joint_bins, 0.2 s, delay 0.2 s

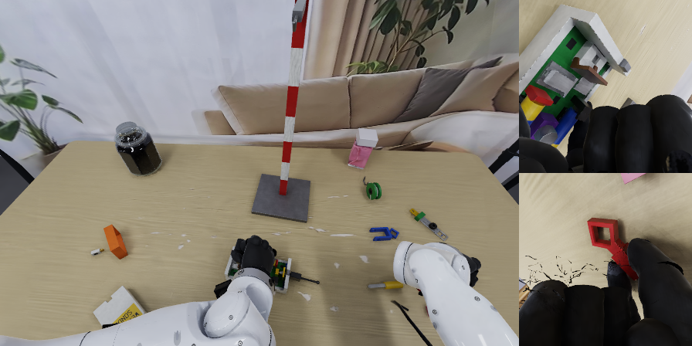R joints -92 -66 83 -89 -103 42 64, 354 -448 7, 0 0 -100, -30 95 0, 15, tips 14 -137 198, 21 -149 187, -4 -128 129, 4 -129 100, 23 -132 101. L joints 58 -67 -5 -95 101 29 -57, 392 23 29, 9 27 -96, 97 -22 3, 67, tips -40 112 201, -22 198 197, -21 139 96, -6 135 87, 10 128 81. Camera 161 -12 621, 68 1 -74, 0 -100 -1

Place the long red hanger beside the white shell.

128 128 128 128 128 128 128 0 128 128 128 128 128 128 128 128 128 128 128 128 128 128 128 148 123 104 128 144 111 134 66 128 128 128 128 128 128 128 128 128 128 128 128 128 128 128
